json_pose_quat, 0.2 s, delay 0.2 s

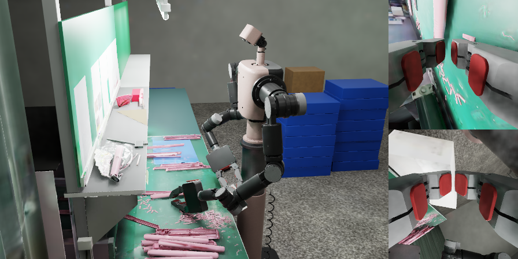R 108 88 15, -33 69 -65, -87 4 48, 9. L 457 138 19, 46 -74 -48, -18 45 -87, 23. Camera 533 1834 1027, -10 -93 -34, -99 11 0
{"right": {"position": [0.108, 0.088, 0.015], "rotation": [0.090, -0.560, 0.715, 0.409], "gripper": 0.009}, "left": {"position": [0.457, 0.138, 0.019], "rotation": [0.160, -0.201, 0.838, -0.482], "gripper": 0.023}}

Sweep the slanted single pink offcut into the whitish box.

{"right": {"rotation": [0.090, -0.560, 0.715, 0.410]}, "left": {"position": [0.445, 0.129, 0.018], "rotation": [0.134, -0.155, 0.847, -0.491]}}
